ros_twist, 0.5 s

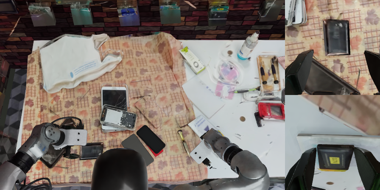R 220 -303 33, 12 -21 -97, 80 60 -3, 47. L 218 178 101, -3 -43 -90, -100 6 1, 71. Camera -5 -28 1027, 40 -2 -92, -4 -100 0

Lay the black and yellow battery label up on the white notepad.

right_twist: {linear: {x: 0.000, y: 0.001, z: -0.009}, angular: {x: 0.00, y: 0.00, z: 0.00}}
right_gripper: {position: 0.004}
left_twist: {linear: {x: 0.000, y: 0.000, z: 0.000}, angular: {x: 0.00, y: 0.00, z: 0.00}}
left_gripper: {position: 0.072}
